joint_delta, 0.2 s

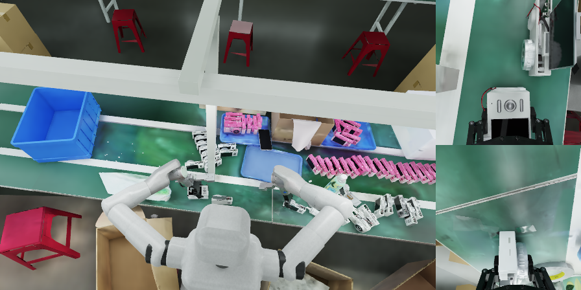R joints 95 43 -129 -90 20 62 59, 379 -368 44, -13 -41 -90, 95 -31 1, 37. L joints -69 57 88 -101 -32 38 -48, 393 144 55, 6 -42 -90, -99 -12 0, 59. Camera -126 20 1350, 55 4 -84, 9 -100 2

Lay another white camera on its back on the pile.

R500500500500500501499463 L500500500501500499500459
